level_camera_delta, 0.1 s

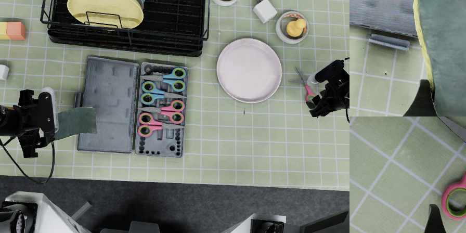R 464 829 181, -11 99 12, 83 3 55, 46. L -221 772 93, 36 93 4, 12 -1 -99, 53. Camera 864, 9 98 15, 100 -9 0

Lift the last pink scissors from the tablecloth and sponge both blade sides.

R499521499501500499501 L500500500500500500460
